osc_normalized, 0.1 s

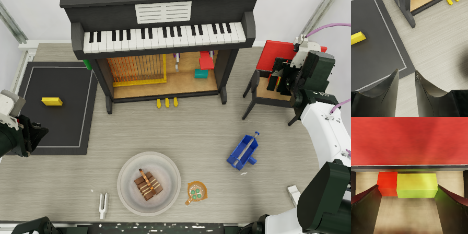R 460 -401 166, 81 -12 -57, -15 -99 0, 75. L 258 289 247, 79 -36 -50, -41 -91 0, 26. Camera 12 -44 826, 43 -2 -90, 0 -100 2

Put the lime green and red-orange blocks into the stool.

[0.000, 0.000, 0.000, 0.000, 0.000, 0.000, -1.00, 0.000, 0.000, 0.000, 0.000, 0.000, 0.000, 0.41]
